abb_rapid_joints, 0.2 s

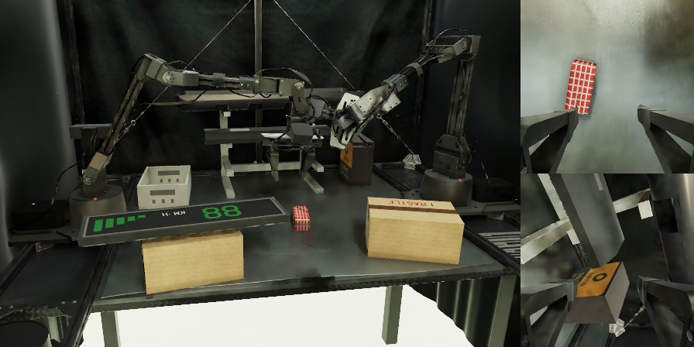R joints 11 -2 34 -66 93 55, 150 -195 214, 94 -8 -34, 29 -34 89, 54. L joints -4 30 -23 -6 89 87, -39 -8 131, -12 8 -99, -4 100 9, 54. Camera -1068 220 459, 95 -14 -29, -15 -99 0
T_ROB_R: MoveAbsJ [10.6,-1.9,34.3,-66.1,92.7,54.7], vmax, fine, tool0;
T_ROB_R: g_MoveTo 53.7;
T_ROB_L: MoveAbsJ [-4.0,29.6,-23.2,-6.0,89.3,87.0], vmax, fine, tool0;
T_ROB_L: g_MoveTo 54.4;

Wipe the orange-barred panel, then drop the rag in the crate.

T_ROB_R: MoveAbsJ [11.0,-3.0,38.1,-72.7,95.0,50.7], vmax, fine, tool0;
T_ROB_R: g_MoveTo 54.4;
T_ROB_L: MoveAbsJ [-5.3,33.1,-27.9,-0.6,86.8,93.2], vmax, fine, tool0;
T_ROB_L: g_MoveTo 54.3;
